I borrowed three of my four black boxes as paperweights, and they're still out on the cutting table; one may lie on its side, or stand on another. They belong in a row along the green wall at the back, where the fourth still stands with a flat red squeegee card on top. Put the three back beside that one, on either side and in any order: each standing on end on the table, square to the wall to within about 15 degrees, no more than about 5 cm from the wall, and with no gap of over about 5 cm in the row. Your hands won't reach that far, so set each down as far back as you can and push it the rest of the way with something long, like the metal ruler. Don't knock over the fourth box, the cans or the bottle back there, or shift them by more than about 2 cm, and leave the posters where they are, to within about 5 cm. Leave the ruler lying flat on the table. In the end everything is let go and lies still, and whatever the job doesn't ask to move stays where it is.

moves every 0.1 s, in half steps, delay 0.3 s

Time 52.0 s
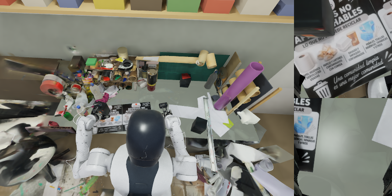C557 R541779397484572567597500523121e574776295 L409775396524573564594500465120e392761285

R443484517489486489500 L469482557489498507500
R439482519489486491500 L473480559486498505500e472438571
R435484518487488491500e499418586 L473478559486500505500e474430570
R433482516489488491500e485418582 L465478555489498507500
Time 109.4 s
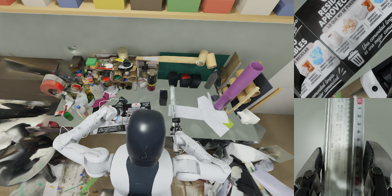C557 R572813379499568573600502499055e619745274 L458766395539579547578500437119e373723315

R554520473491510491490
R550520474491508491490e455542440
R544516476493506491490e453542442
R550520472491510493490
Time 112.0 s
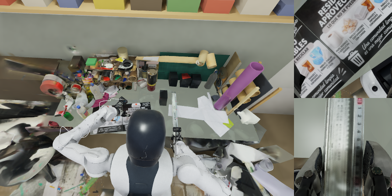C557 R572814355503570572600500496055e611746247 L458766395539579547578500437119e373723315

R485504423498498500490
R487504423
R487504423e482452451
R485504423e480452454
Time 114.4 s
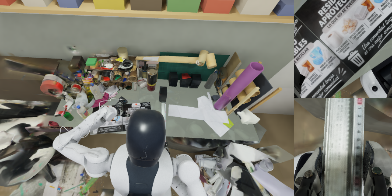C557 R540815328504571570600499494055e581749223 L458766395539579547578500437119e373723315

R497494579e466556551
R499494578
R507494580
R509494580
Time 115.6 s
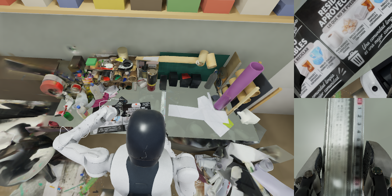C557 R541815368506571570600499492055e568776252 L458766395539579547578500437119e373723315

R500498524
R500496524
R500496520
R500496518
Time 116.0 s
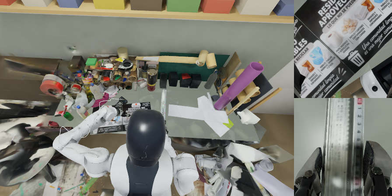C557 R542815374506571570600499492055e567778257 L458766395539579547578500437119e373723315

R500498518
R500498518
R499498516
R497496512
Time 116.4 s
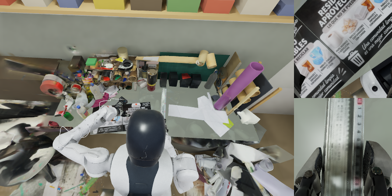C557 R542815377507571571600499491055e567779260 L458766395539579547578500437119e373723315

R497496506
R496498504
R498498502
R498498502
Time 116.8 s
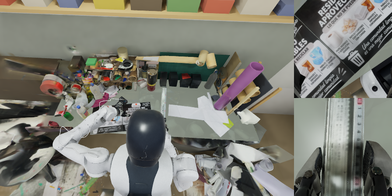C557 R543815380507571571600499491055e567779262 L458766395539579547578500437119e373723315

R496496502
R498496502
R498498502
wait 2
R504498474
R510500447500498500490
R514506429498496500490
R518508424
R518506424498496500490
R516508424
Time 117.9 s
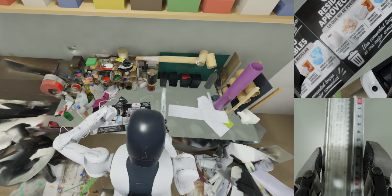C557 R543814374505570572600500493055e569777256 L458766395539579547578500437119e373723315

R518508424498496498490
R516506422
R514512433496496498490
R511518443e527456458
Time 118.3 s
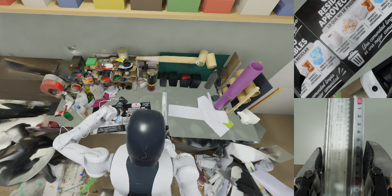C557 R546814360503569572600500496055e575770243 L458766395539579547578500437119e373723315

R509534467502498500490
R505546486
R505536490500500498527
R503516492498502498527
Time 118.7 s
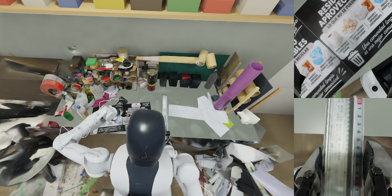C557 R548816349501569573600500498055e579762233 L458766395539579547578500437119e373723315

R501508494498502500522
R499508492496500500505
R501508492
R501508492
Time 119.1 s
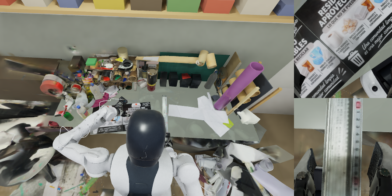C557 R549820349502567574600500498078e579761232 L458766395539579547578500437119e373723315

R501506494
R502484496
R502460498
R501442510504500500540
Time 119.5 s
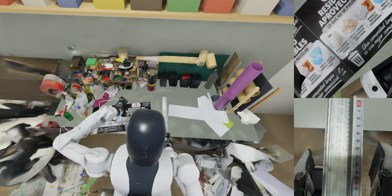C557 R549820348501568573600500498080e579761232 L458766395539579547578500437119e373723315

R501440516510500501540
R504442518514500501526
R504446518516500499507
R501470510510500499500
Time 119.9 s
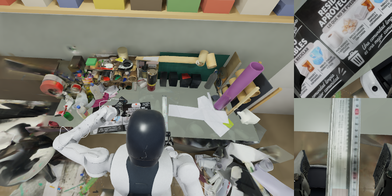C557 R549812349501567574600500498103e580760231 L458766395539579547578500437119e373723315

R500492502
hold
hold
hold
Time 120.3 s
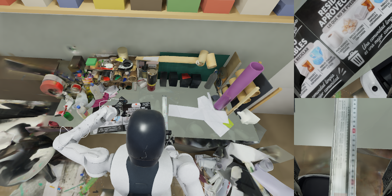C557 R549804352501561579600500498119e581759231 L458766395539579547578500437119e373723315

hold
hold
hold
hold
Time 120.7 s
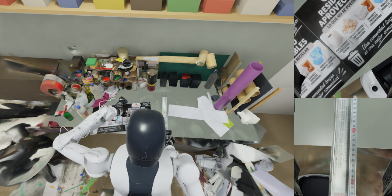C557 R549804352501561579600500498119e581759231 L458766395539579547578500437119e373723315

hold
hold
hold
hold
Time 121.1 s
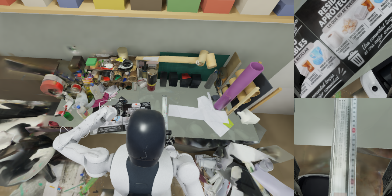C557 R549804352501561579600500498119e581759231 L458766395539579547578500437119e373723315

hold
hold
hold
hold
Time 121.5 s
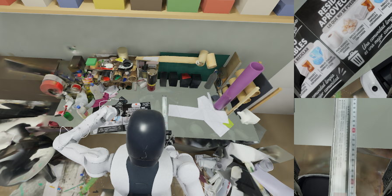C557 R549804352501561579600500498119e581759231 L458766395539579547578500437119e373723315

done
